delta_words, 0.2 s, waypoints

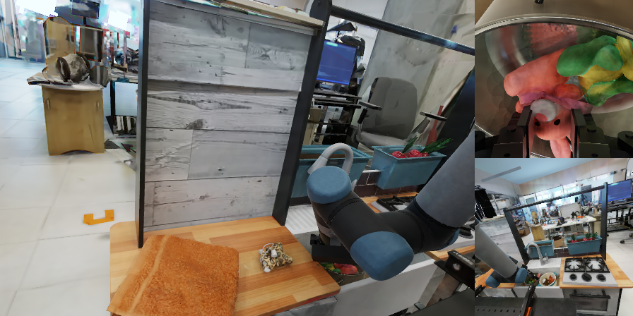R 327 421 527, 47 81 35, -87 34 37, 24. Camera 490, 5 35 93, 99 -15 0

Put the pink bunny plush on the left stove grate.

R left 1 up 3 away 1 tipaway 0 close 10
